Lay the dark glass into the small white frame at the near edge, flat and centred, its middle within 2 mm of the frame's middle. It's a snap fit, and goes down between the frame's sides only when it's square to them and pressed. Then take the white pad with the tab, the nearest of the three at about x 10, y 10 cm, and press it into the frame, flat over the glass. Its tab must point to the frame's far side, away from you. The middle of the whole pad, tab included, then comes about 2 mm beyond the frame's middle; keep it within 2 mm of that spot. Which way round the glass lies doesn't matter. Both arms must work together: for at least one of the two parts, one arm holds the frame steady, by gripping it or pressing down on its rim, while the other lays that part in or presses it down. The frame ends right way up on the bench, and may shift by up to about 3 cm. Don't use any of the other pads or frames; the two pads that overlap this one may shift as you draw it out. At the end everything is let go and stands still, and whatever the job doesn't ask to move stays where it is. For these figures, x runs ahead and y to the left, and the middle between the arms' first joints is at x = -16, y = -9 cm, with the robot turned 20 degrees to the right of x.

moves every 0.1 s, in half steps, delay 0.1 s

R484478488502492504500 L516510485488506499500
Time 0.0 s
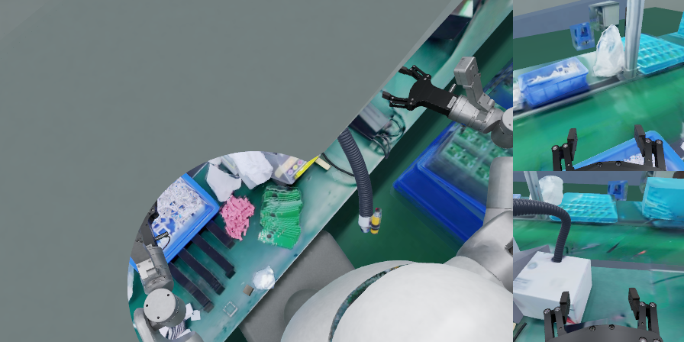C575 R581708358420526554556497583071e622699243 L431711293458526587590502544071e495703165

R468454476505486506500 L533520470477514497500
R476464482505490504500e532482494 L523512477483510499500
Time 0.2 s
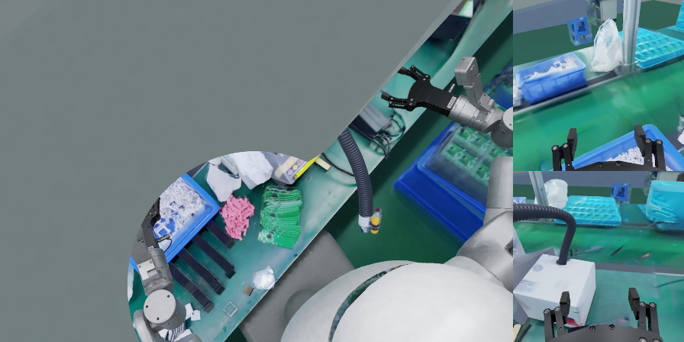C575 R579705357418524552553498585071e623699243 L433713291461532586591503541071e494702163

R477466480504490505500e542476494 L523510477483510499500
R470462470502484504500 L534518468477514497500
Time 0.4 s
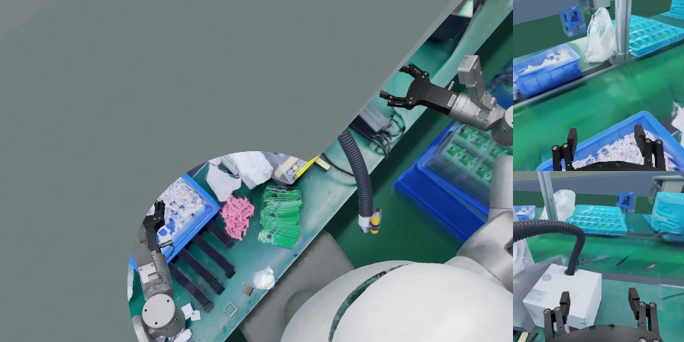C575 R576700355415520549550498587071e625698243 L436714289464537585593506537071e492701160

R477470480503488502500 L523512477486510499500
R476468482503488502500 L523512477483510499500
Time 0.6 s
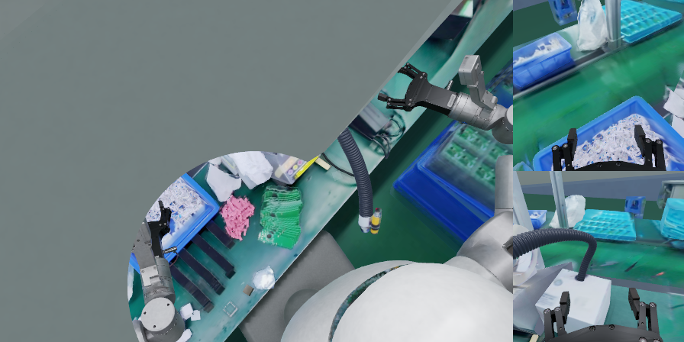C575 R573697352413519545546497589071e628696243 L439716286468544584594507532071e490699158

R465454473505486506500e535476504 L533520467476514499500
R475464481504490505500e542472501 L523510477486510499500
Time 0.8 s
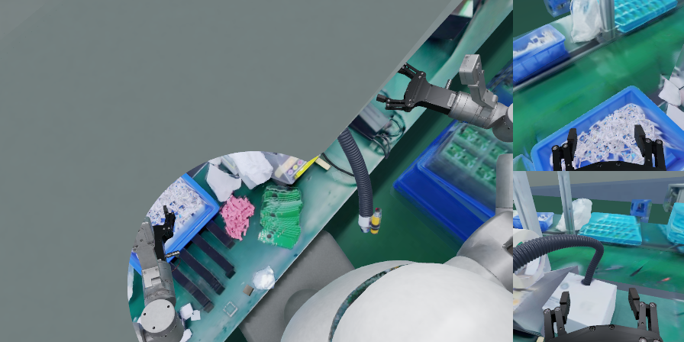C575 R570692350411516542542497591071e629695243 L442718283472550582596509527071e489698156

R477476475502488501500 L524512478484510498500
R466462469504484505500 L534520468474514498500
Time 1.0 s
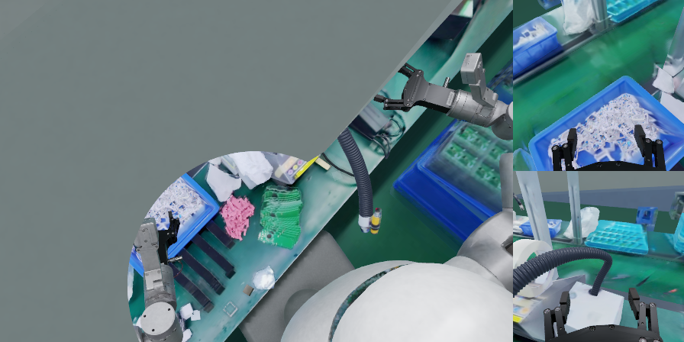C575 R568689348409514538538497592071e633693244 L444719280475555580597510523071e486696154

R474470478505488504500 L524510478483510499500
R474472475505488504500e528478506 L525510481486510499500
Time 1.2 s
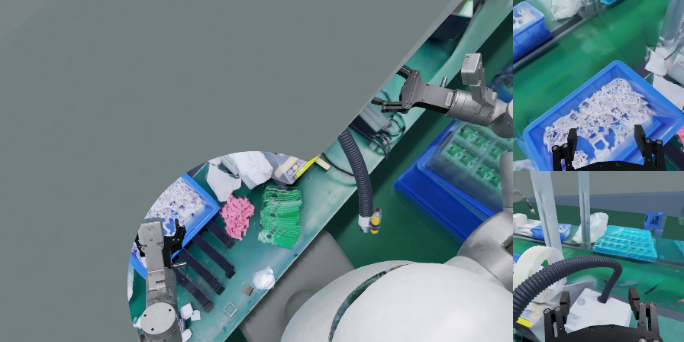C575 R565685345407512534534496594071e634692244 L447721277479562575598511518071e483695153

R462462464505484506500e534472505 L534518468477514497500
R473482472502488501500 L524512478484512498500
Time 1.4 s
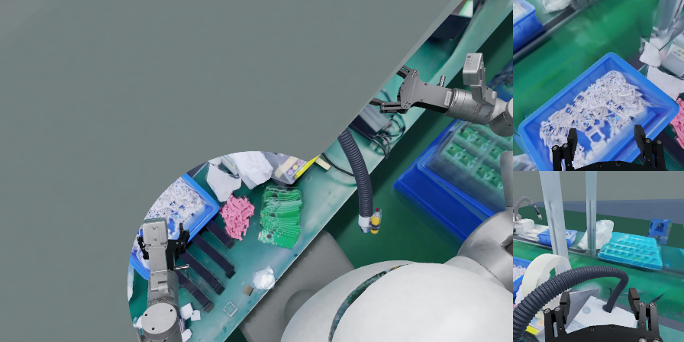C575 R562681342405508530529495595071e636691245 L450723274482567572598511514071e481694152

R473480469502486501500 L525510481484512498500
R463470457503480502500 L533518470474514495500
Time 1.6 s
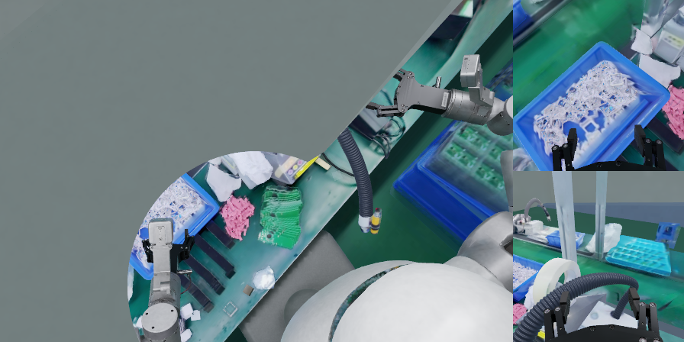C575 R559679340404508525525494597071e638689245 L453724272486572568599511509071e477692151

R471478468504486501500e526476509 L523508480482510497500
R473482467503488502500e530472507 L522508481482510497500e412452501
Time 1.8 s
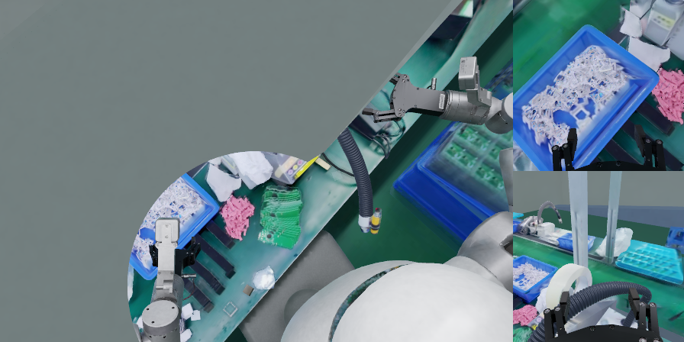C575 R555676336402506519519493598071e639688246 L456726269490578562599510504071e473691152

R463484452503482500500 L536518469470516493500e355408506
R474488465503486500500 L517516471474514501500e377414510
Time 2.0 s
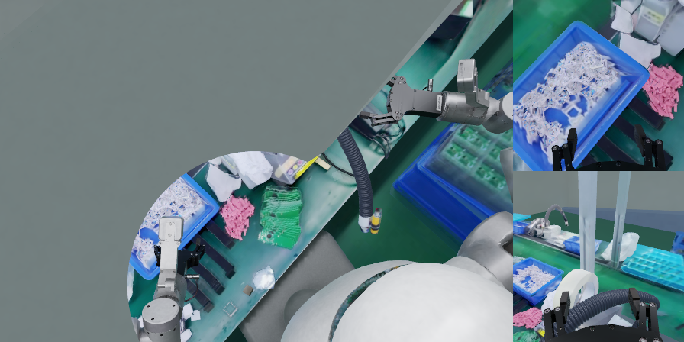C575 R552674332401505515514492599071e642686247 L460726268495581558600506500071e465687152

R472486464503486502500 L519520462472514501500e393414519
R462480451505482504500e518480513 L525520461472516501500
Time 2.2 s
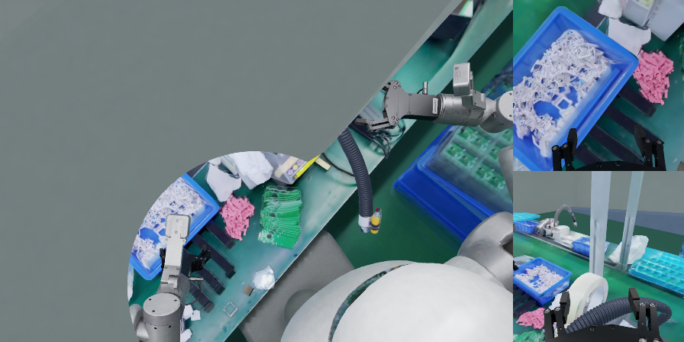C575 R550673328401505510509491599071e643685248 L463729264499586550600505494071e453678153

R472484464503486502500e525474514 L513510480483512502500
R475496461503484500500 L515510481486512502500
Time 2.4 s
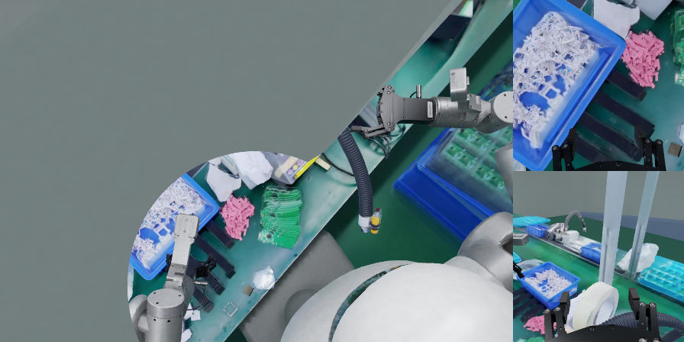C575 R546670324400503504504489599071e644683249 L465730260501591542599504489071e446672156

R464492448503480502500 L529518469479514501500e449450537
R472492461502486501500 L517512478485510504500e459458531
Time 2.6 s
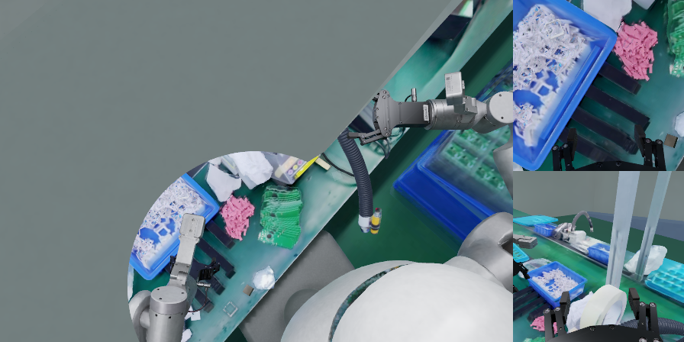C575 R543670320400503498498489599071e645682250 L469732258504593536599502484071e442668159

R475494461503484500500e517478521 L512510481488512503500
R467498447502478497500e523470533 L529518469482514501500
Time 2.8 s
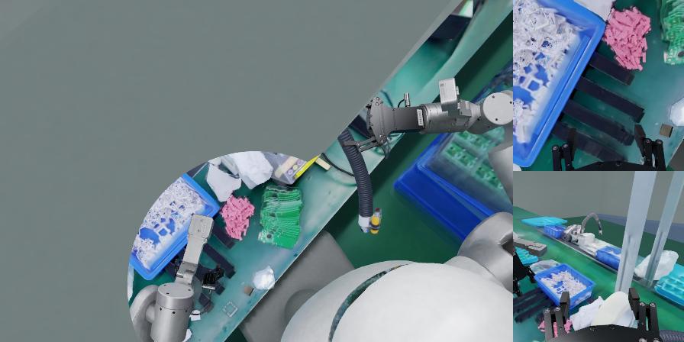C575 R541669316400502493493488599071e646681251 L470733255504595531598502480071e438664163

R463506437502474494500 L536524462478518503500
R462506434502474497500 L539526462478520506500e466474565
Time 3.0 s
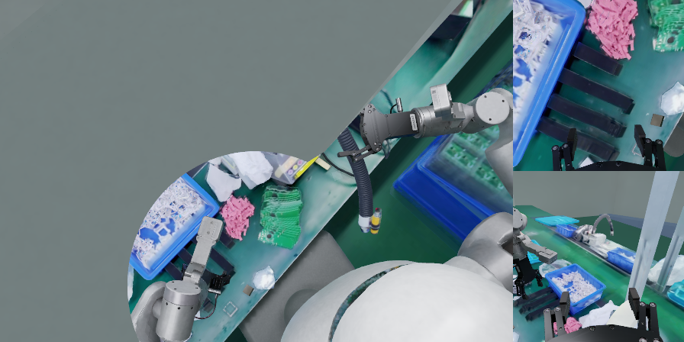C575 R537669310401503485484487598071e648679255 L475736251506597523597500474071e435662167

R468508440502476497500 L539528462480520507500
R473508449502478497500e513474540 L541528466485518506500
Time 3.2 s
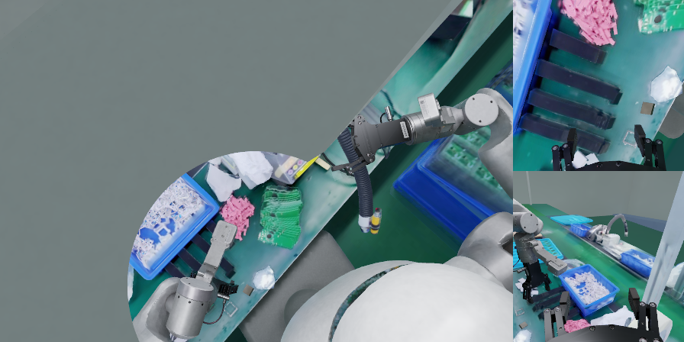C575 R533670303403504476476487596071e649677258 L479739246505599514595500468071e432661173

R477506460501482498500e513472540 L539526469486516505500
R487506475501490498500 L524516478490510503500e491498536
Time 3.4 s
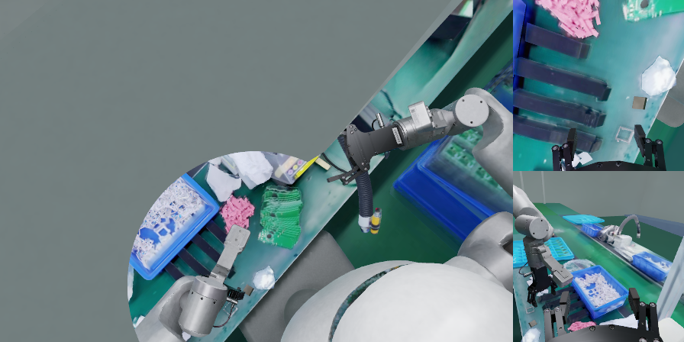C575 R531671298405505469468487594071e649675261 L483742243504600509592500462071e431661177

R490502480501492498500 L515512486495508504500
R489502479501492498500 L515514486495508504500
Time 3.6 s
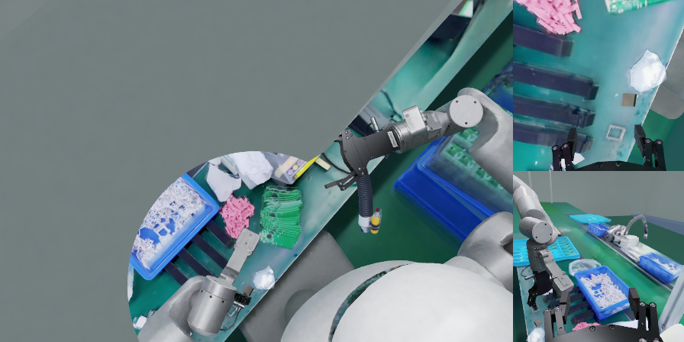C575 R530671296406506466465487593071e650674264 L485743241503600506591500459071e430662181

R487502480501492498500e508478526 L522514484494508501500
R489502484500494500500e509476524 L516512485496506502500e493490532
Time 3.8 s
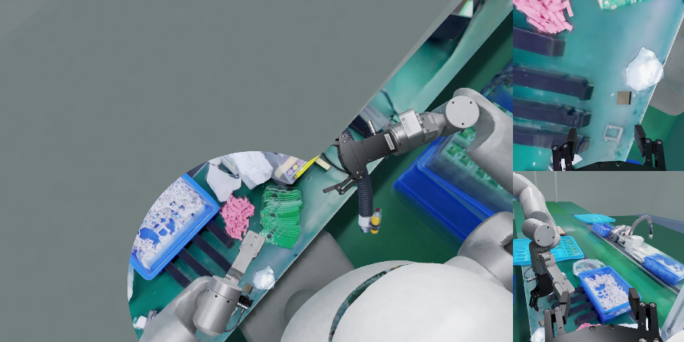C575 R528671294407506463463487592071e650673266 L487744239502600504590500456071e430662183

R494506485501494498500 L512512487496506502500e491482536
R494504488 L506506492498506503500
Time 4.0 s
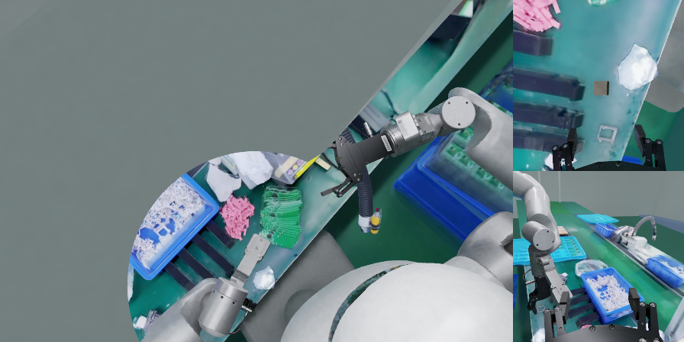C575 R528672293408507461461487591071e651671268 L489746238501600502589500454071e430662186

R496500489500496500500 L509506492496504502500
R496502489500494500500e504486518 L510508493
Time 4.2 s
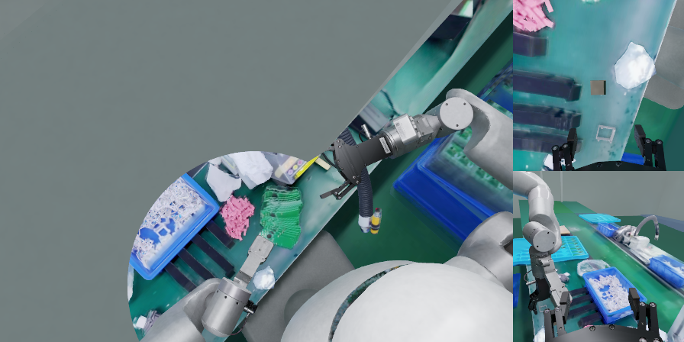C575 R527672292408507460460487591071e651670269 L490746237501600501588500453071e429661188

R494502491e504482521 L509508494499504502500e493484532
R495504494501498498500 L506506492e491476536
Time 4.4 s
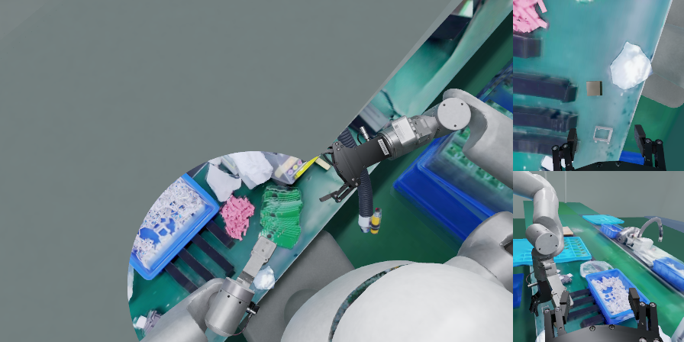C575 R527672290409506458458486590071e651669270 L491747236501600500588500452071e429661190

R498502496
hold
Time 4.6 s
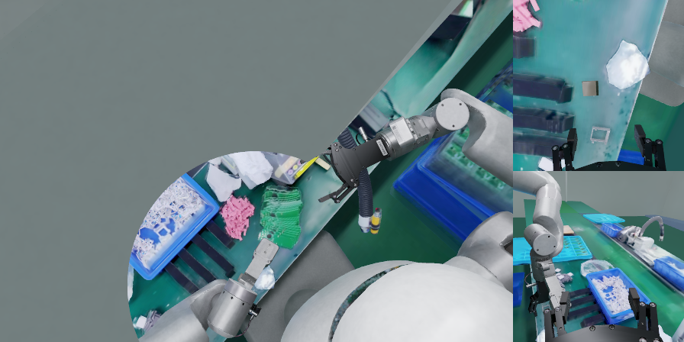C575 R526672290410507458457487589071e652668271 L491748235500600500587500451071e429659193

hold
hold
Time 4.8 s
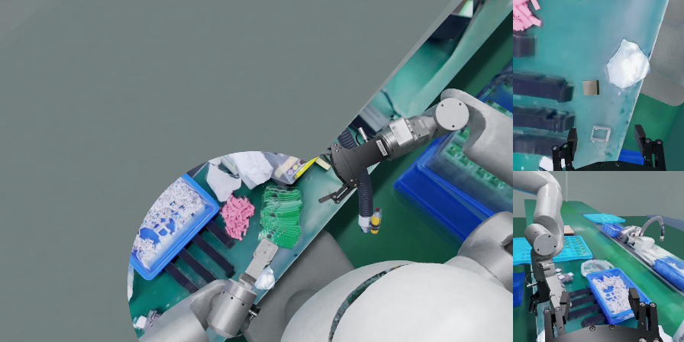C575 R526672290410507458457487589071e652668271 L491748235500600500587500451071e428659193

L502502504500484500500
L503504510500468500500
L500506513500464500492
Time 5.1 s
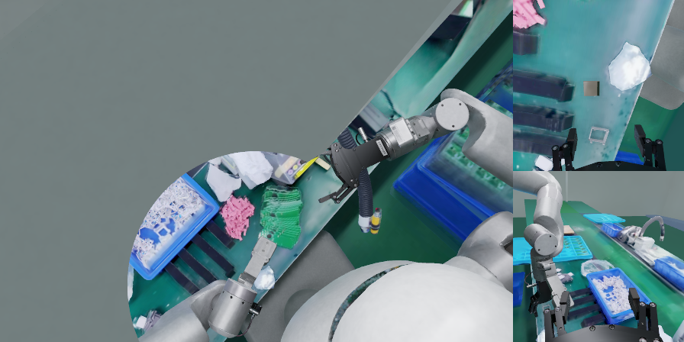C575 R526672290410507458457486589071e652668271 L491748236500600500591500458071e429659194

L500506510500462500492e498492519
L500504510499462502491e499490522
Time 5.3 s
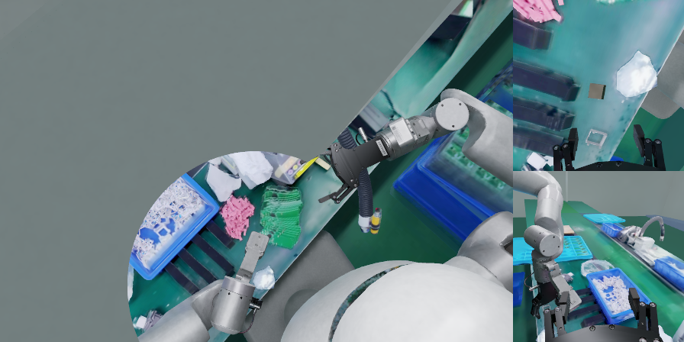C575 R526672290410507458457486589071e652668271 L492748237501600500596499472066e429659195

L496504512499464502495
L499504512500464500493
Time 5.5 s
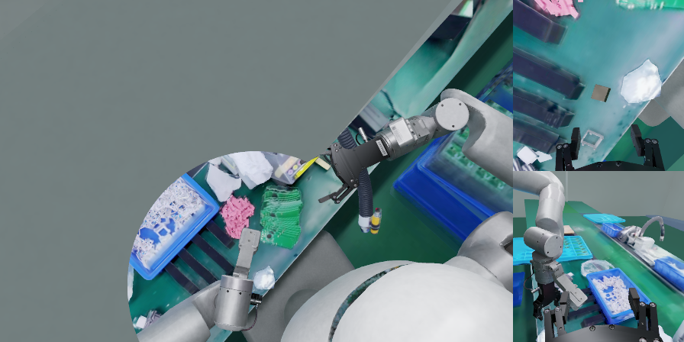C575 R526672290410507458457486589071e652668271 L492749238500600500599500486061e429659197

L500504510500464500495
L500506510500464500493e501496516
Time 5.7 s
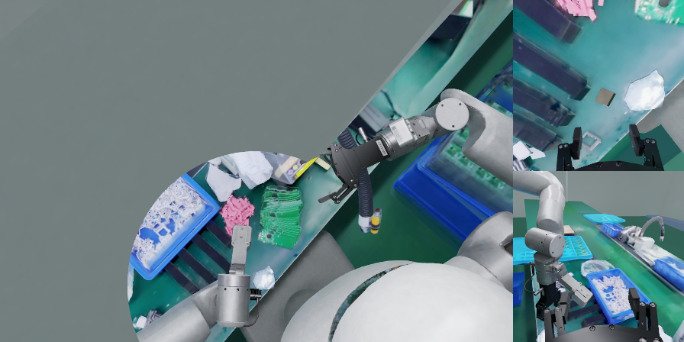C575 R526672290410507458457486589071e652668271 L492749240500600500600500500058e429659197

L501506508499462502495e500494520
L497504510499464502493
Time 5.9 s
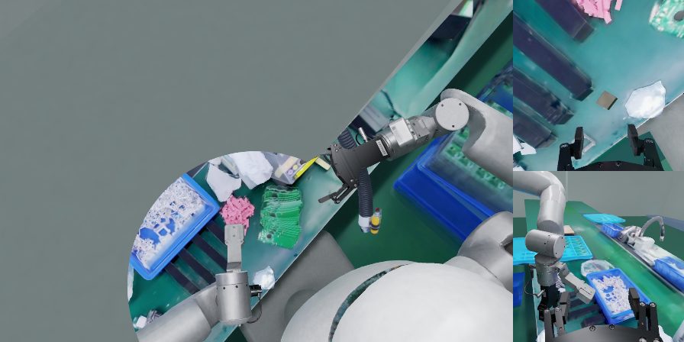C575 R526672290410507458457486589071e652668271 L492750240501600500599499514054e429659198

L500504510500464500495
L500506510500462500492
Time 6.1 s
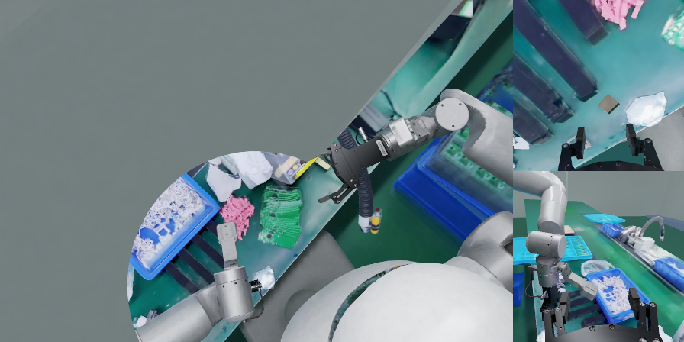C575 R526672290410507458457486589071e652668271 L492750242500600500596500527050e429660199

L501506508500462500494e503504512
L501504508499464502493e502502514
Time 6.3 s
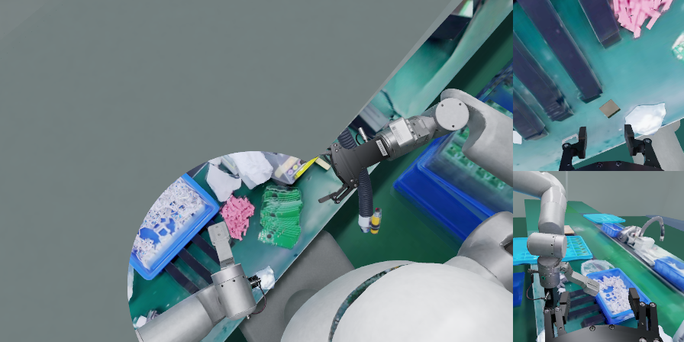C575 R526672290410507458457486589071e652668271 L492750243501600500591499541045e430661199

L500504510499464502495
L500506510500462500493
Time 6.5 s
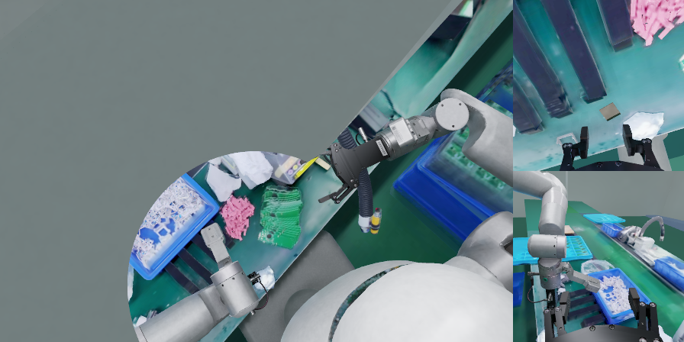C575 R526672290410507458457486589071e652668271 L492751244500600500585500553041e430661201

L501506506500464500495
L502508507500464500494
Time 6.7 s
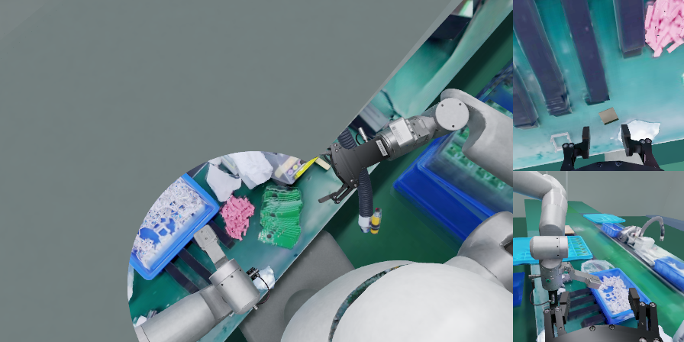C575 R526672290410507458457486589071e652668271 L492751245500600500576500565037e430663200

L503510510498466499500
L502508504497478500500
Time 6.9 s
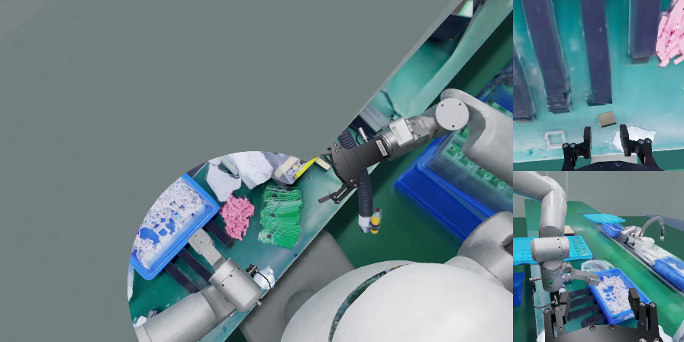C575 R526672290410507458457486589071e652668271 L493752246500600500567499574034e431664200

L500510503499482502500
L500512503500480500500
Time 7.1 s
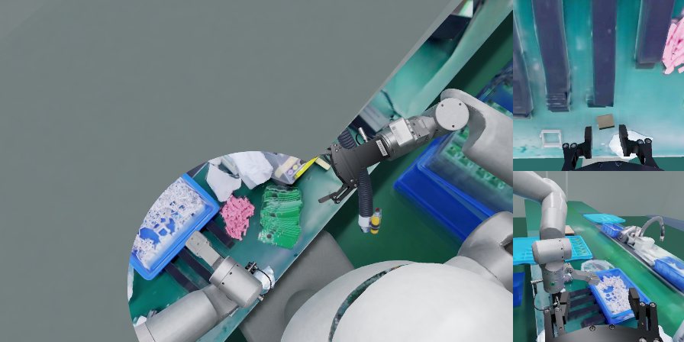C575 R526672290410507458457486589071e652668271 L493753247500600500561500579033e432666201

L499514504500476500500
L500510503500484500500
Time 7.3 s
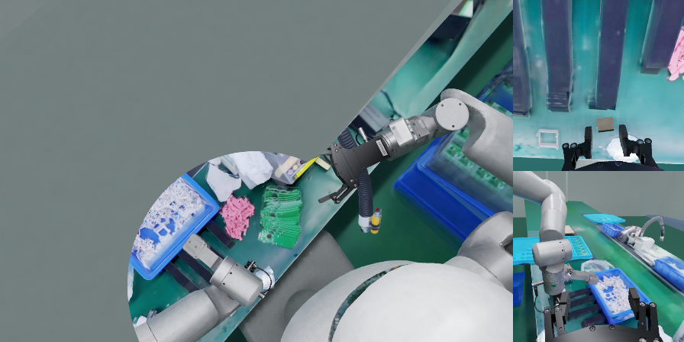C575 R526672290410507458457486589071e652668271 L493754247500600500554500584033e432667201

L503504500
hold
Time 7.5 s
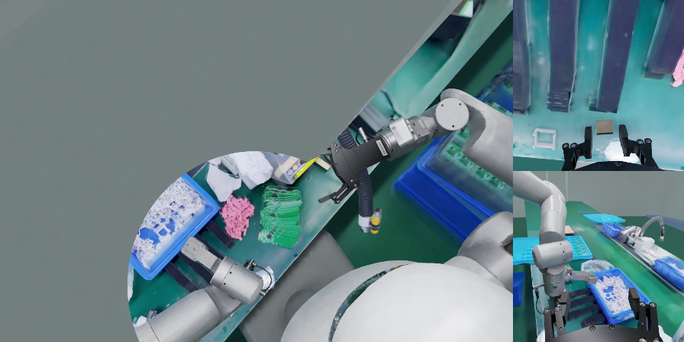C575 R526672290410507458457486589071e652668271 L493755247500600500551500586033e433668201

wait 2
L497506500
L497512500
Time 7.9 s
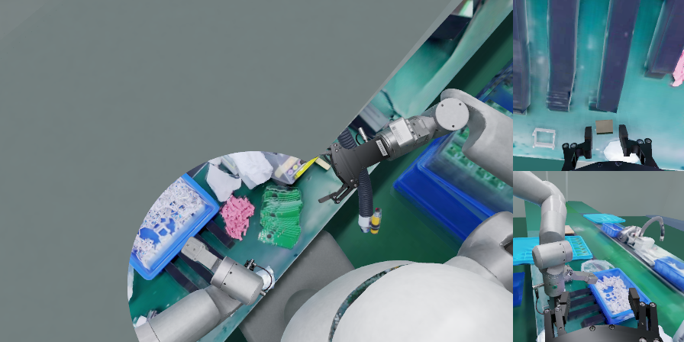C575 R526672290410507458457486589071e652668271 L493755247500600500551500586033e433668201

L498512499
L500512497
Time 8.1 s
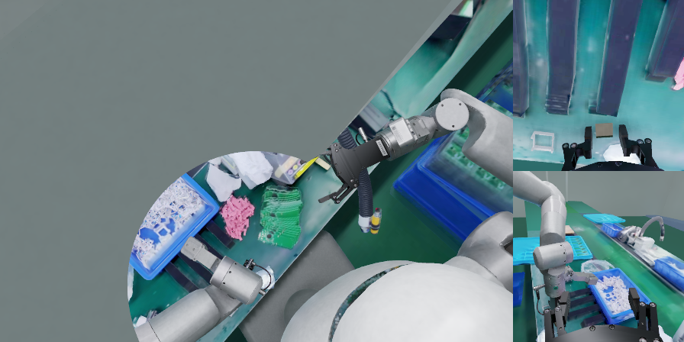C575 R526672290410507458457486589071e652668271 L493756248500600500550500587033e433668201

L500512497
L500508497498500499484
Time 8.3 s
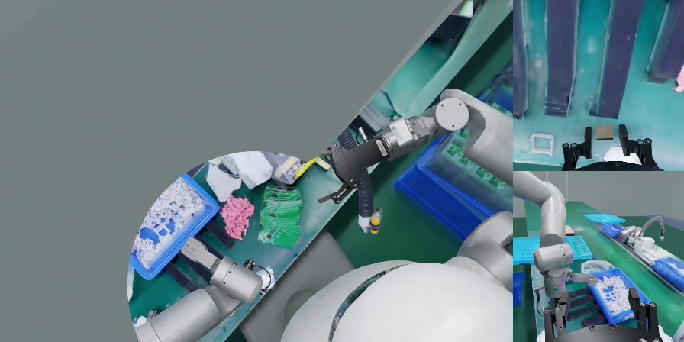C575 R526672290410507458457486589071e652668271 L492757248500600500550500587033e433669200

L501504498498500499484
L500502500500500500489
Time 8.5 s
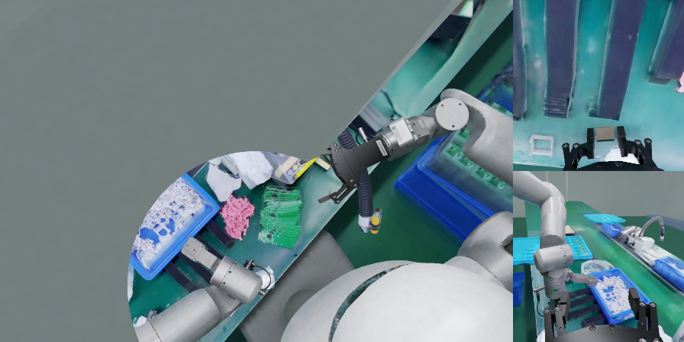C575 R526672290410507458457486589071e652668271 L493758247500600500550500586024e433669200

hold
hold
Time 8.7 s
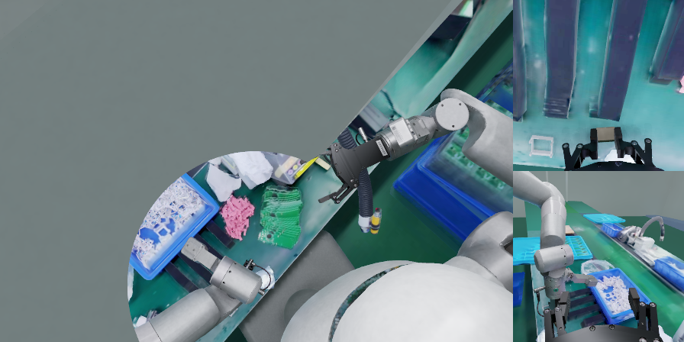C575 R526672290410507458457486589071e652668271 L492758247500600500550500587020e433669200

hold
L500500500500500500507
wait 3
L501484496
L500466493
L495472494500516500500
